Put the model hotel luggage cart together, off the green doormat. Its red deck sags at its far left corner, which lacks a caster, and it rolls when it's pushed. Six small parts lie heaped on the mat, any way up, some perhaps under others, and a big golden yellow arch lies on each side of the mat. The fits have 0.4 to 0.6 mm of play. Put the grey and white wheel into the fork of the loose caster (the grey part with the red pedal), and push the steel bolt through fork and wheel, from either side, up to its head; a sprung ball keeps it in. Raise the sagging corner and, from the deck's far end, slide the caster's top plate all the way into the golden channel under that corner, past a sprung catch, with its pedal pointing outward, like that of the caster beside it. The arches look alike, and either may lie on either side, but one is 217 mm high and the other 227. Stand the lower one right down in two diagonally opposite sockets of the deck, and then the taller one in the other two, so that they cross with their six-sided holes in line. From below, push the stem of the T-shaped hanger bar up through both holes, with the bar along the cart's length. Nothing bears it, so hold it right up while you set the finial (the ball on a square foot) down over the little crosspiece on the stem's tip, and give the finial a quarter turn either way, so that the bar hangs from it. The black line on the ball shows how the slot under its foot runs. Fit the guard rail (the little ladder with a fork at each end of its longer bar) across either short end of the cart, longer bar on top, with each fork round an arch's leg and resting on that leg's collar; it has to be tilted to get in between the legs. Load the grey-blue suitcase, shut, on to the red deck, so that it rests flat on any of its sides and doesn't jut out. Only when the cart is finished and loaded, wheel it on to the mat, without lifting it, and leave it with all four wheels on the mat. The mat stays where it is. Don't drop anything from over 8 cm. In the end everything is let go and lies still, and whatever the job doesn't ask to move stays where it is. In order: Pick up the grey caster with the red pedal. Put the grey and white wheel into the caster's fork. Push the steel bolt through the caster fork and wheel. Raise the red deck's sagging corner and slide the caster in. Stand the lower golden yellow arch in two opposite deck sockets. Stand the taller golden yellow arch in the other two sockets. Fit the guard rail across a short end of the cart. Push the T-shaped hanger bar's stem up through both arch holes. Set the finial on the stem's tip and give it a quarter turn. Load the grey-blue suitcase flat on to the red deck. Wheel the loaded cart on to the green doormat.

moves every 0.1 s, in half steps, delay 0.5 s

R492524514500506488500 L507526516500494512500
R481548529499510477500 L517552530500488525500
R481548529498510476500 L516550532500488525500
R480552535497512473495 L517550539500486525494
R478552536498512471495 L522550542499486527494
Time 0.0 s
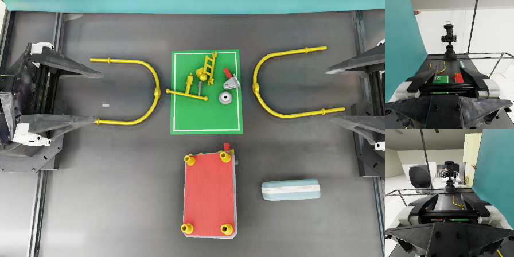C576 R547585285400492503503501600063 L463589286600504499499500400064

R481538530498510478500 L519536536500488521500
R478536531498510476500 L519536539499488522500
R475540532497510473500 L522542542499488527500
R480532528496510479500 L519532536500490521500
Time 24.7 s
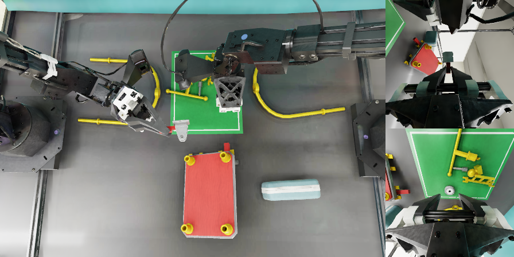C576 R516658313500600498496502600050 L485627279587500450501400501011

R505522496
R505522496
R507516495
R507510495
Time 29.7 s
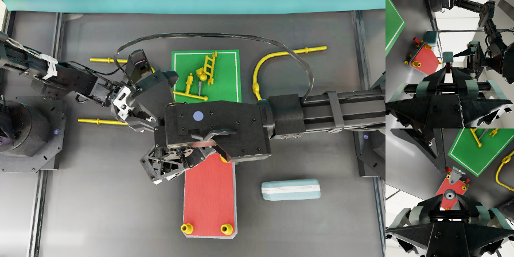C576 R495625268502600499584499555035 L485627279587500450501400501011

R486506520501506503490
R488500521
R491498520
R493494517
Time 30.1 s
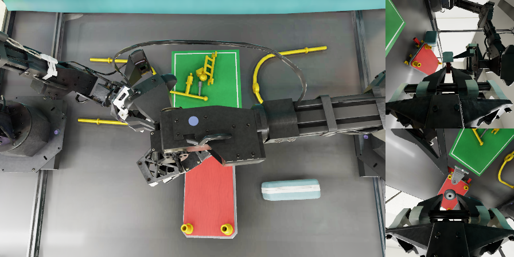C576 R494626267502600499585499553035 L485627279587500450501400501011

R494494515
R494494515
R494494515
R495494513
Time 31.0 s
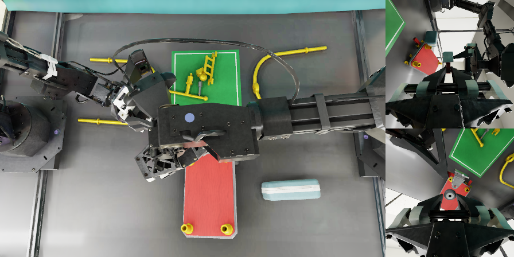C576 R492627269501600499586500550035 L485627279587500450501400501011

R498498508498500503490
R498496515497500505490
R498498524
R501494526
R501492526
R501494531
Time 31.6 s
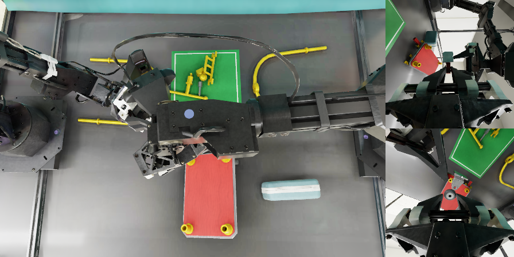C576 R492627270500600499587501550035 L485627279587500450501400501011

R502492533 L498502496
R500492537 L498500495
R501494542 L498498495
R499494546 L499498493
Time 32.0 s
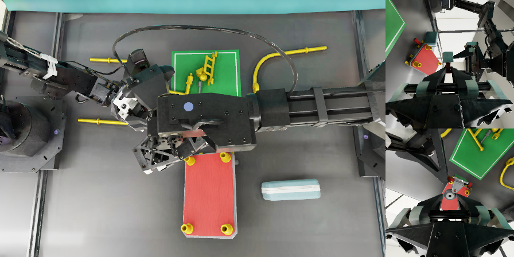C576 R491628272499600497586502551035 L485627279587500450501400501011

R500494544502506504490 L499500493
R500494544503506502490 L498500495
R501496542503506502490 L498500495
R502496540502506501490 L498502495
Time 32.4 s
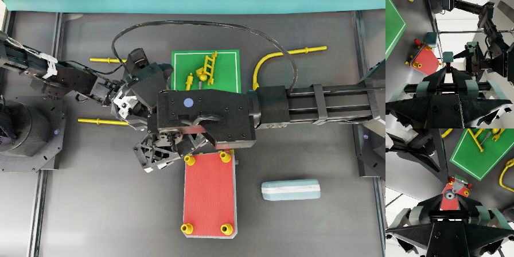C576 R491628272499600496585503552035 L485627280587500451501400501011

R502498540503506499490 L498500495
R503498539503506499490 L498500495
R503498539503506499490 L498500495
R503500523
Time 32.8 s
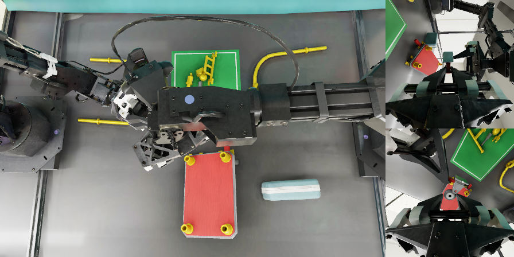C576 R491627273498600496585504552035 L485627280587500451501400501011

hold
R502498497
R500500496
R500500496
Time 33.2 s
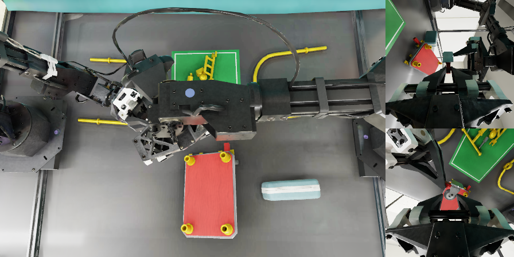C576 R491627278498600497587504549035 L485627279587500450500400501011

R500500496
R500500496
R500500496
R501500494
R500500496
R500500496
hold
R499500497500500500514
R499500497500500500512
R499500497500500500510
R499500490 L502500505
R500500488 L502500508
R499500490 L502500508
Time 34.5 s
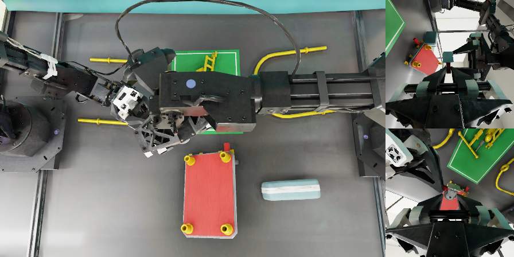C576 R491627279498600498587503550035 L485627279587500450500400501011

R499498490 L501502507
R499498493 L502502505
R499500493
R498498495
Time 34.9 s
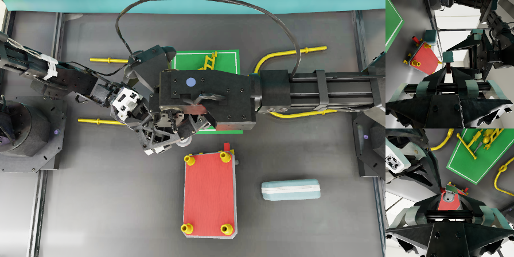C576 R491627280498600498587502549045 L485627278586500449500400501011

R498498495
hold
hold
hold
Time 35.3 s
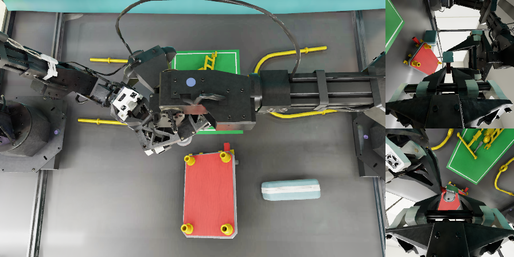C576 R491627279498600498587503549045 L485627278586500449500400501011

hold
hold
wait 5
R502478501 L469492501
R503452502 L441486503
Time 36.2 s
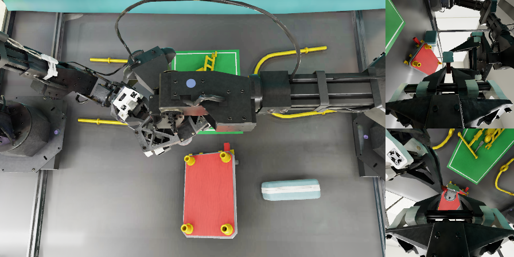C576 R491627279497600498587503550045 L485627279586500450500400501011

R502464529503516499495 L422480504
R500490557505530498495 L417476504
R500520578506538497493 L445484499
R499534591508542498495 L474492497
R500534569506530497500 L491496495
R504544562505526496495 L496496495
R505556560506530494495 L498496496
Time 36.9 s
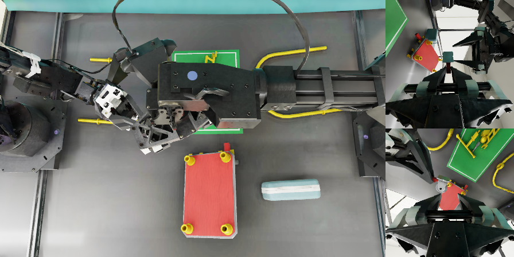C576 R491621280498600499590503544042 L473625280587500450501400501011

R504554558505526496500 L498496496
R505560565506528494495 L498498496
R505564567506530494495
R507568561506528494500
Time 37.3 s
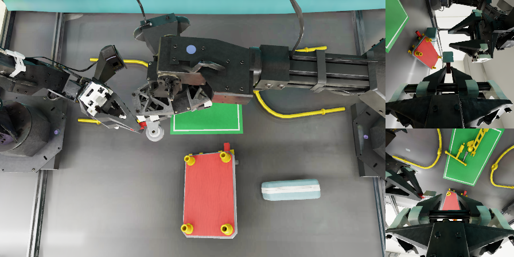C576 R490624292497600503597502525035 L471625280587500450500400501011

R508572562505528496495
R509574560505526496495
R509572558505526496500
R509554544505518496500
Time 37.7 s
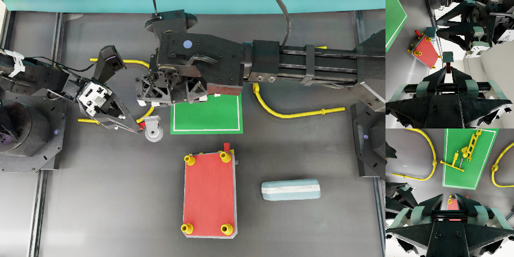C576 R490631300499600506599501511030 L470624280587500450500400501011

R510548535503514495500
R510544531503512495500
R511544529503512495500
R511540529503512495500
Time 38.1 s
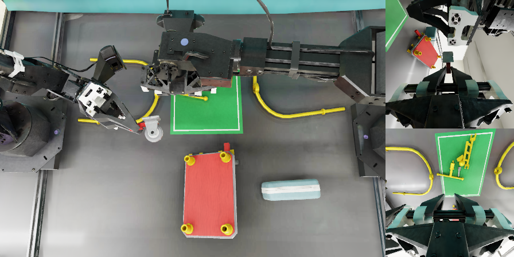C576 R489642308500600508600500495024 L470624280587500450500400501011

R510534527502510497500
R511528525500508496500
R510528522500508496500
R511528520500508496500
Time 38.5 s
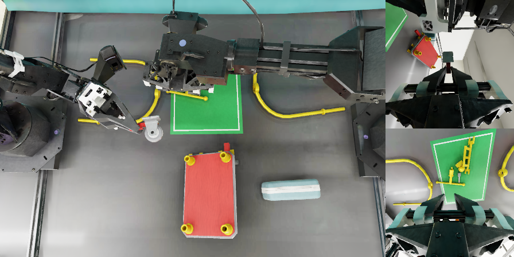C576 R489648313502599510599500487024 L470624280587500450500400501011

R510524519502508497500
R509522521502508497500
R511518518502506497500
R510514515
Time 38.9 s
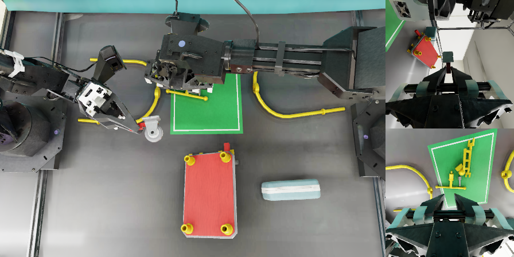C576 R489653316503599511598499483024 L470624280587500450500400501011

R509508512
R509508512
R509508512
R509508512
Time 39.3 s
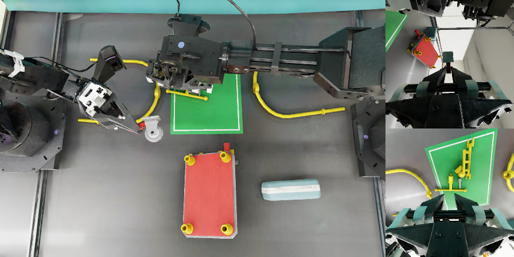C576 R490655317504599511598499480024 L470624280586500450500400501011

R508508509
R508506507
R505504503
hold
hold
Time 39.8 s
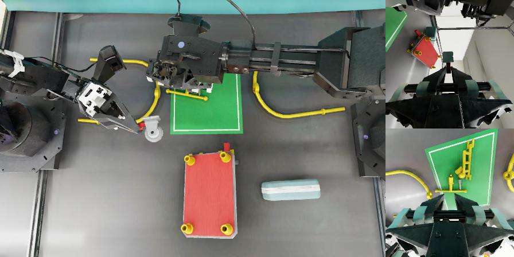C576 R490655318504599511598499479024 L470624280586500450500400501011

hold
R502516501
R501526503
R501532503
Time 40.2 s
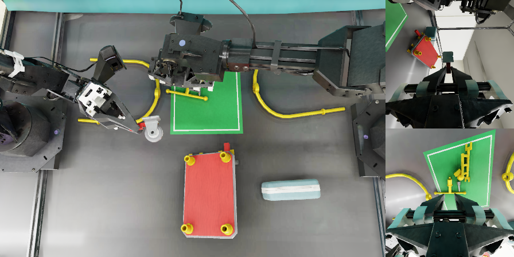C576 R491656319505599511598498478024 L470624280586500450500400501011

R501522503
R500518504
R501518503
R499518502
R501518503
R501518503
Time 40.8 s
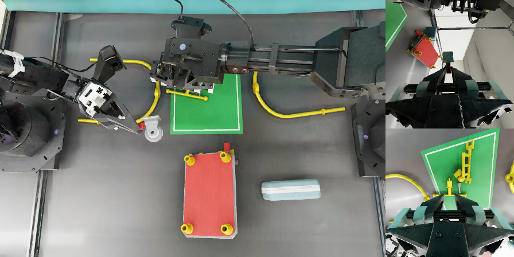C576 R491660319505599511598498478024 L470624280586500450500400501011

R501518503
R501512503
R500506500
hold
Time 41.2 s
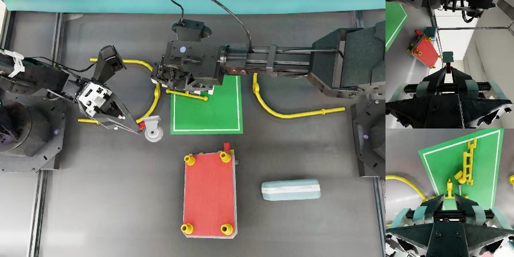C576 R491663319505599511598498478024 L470624280586500450500400501011

hold
hold
R500500500499500502476
R500500500499500502476
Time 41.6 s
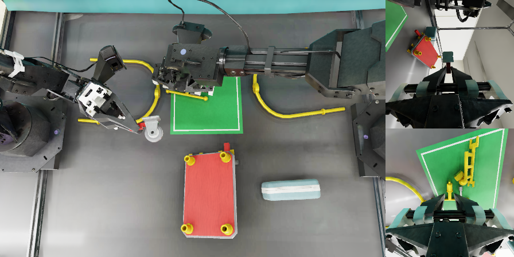C576 R491665320505599511598498478024 L470624280586500450500400501011

R498500499500500500489
R500498500500500500493
R500498500500500500493
R500500500500500500493
hold
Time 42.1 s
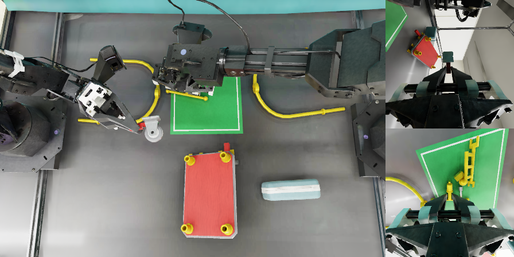C576 R491666320505599511598498478009 L470624280586500450500400501011

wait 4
R500468500
R500438500
R516434479
R528436458501500507493
R528454458501498507493
R533474445
R542486439
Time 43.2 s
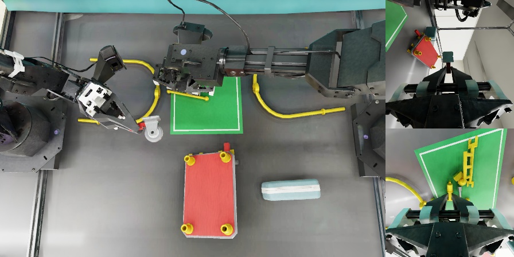C576 R493665319508599511597495478008 L470624280586500450500400501011

R544490438
R537496443
R530502455
R525506464
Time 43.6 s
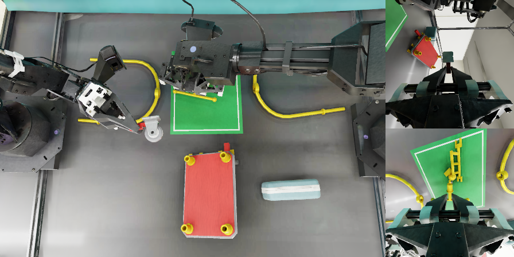C576 R498659316507599511597496477008 L470624280586500450500400501011

R519504471
R508506482
R501506487
R498508492
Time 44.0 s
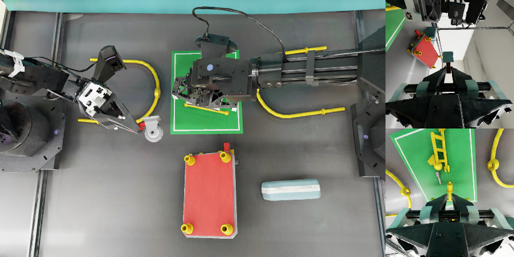C576 R506660306506599511597497477008 L470624280586500450500400501011

R498510492
R499514493
R500518491
R500516491
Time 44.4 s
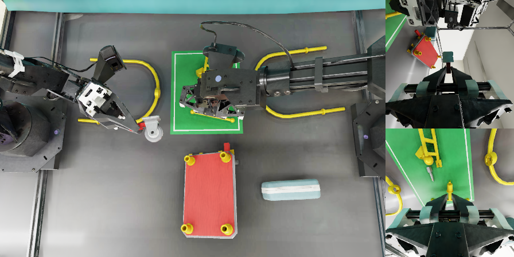C576 R508662303505599511597497477008 L470624280586500450500400501011

R502514492
R502512492
R502508492
R502508492
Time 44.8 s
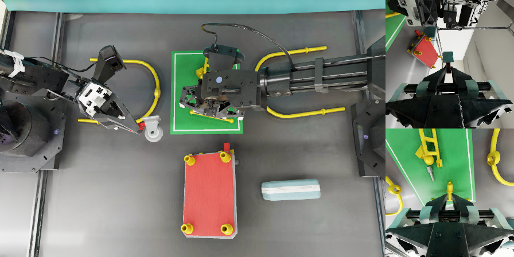C576 R508663303504599511597499477008 L470624280586500450500400501011

R502508492
R502508492
R502506492
R500502496
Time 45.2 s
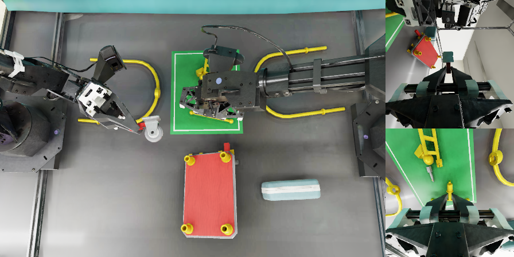C576 R508664303504599511597499477008 L470624280586500450500400501011

hold
hold
hold
hold
R499498502500500500514
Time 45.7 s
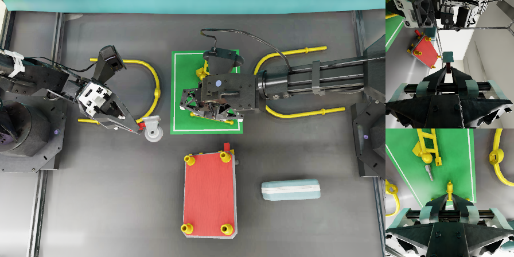C576 R508665302504599511598498478008 L470624280586500450500400501011

R499498502500500500513
R498498499500500500510
hold
hold
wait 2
